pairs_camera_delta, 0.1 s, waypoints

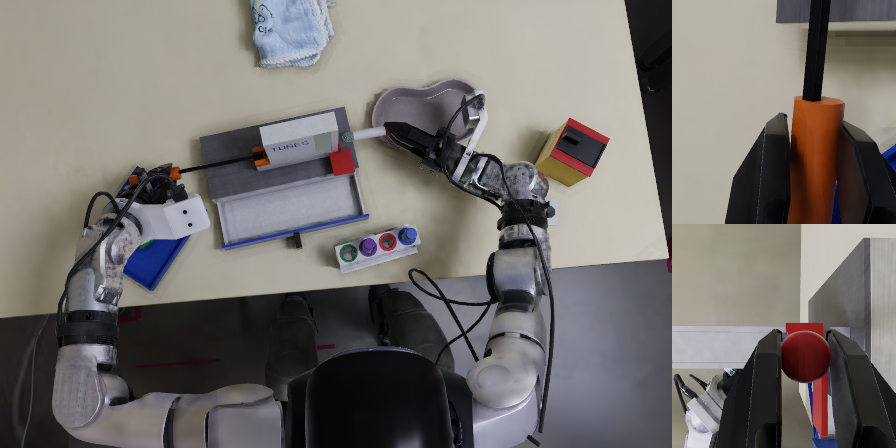R 80 -136 873, -89 -45 11, 4 15 99, 16. L -243 -70 867, 24 -60 76, 15 80 59, 18. Camera 921, 0 -15 -99

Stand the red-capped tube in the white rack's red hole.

R: position x=+2 y=+4 z=-8 rotation rx=+3.6 ry=+3.5 rz=-2.2 grip=-16 | L: position x=+0 y=+0 z=+0 rotation rx=+0.2 ry=-0.2 rz=-0.4 grip=-18
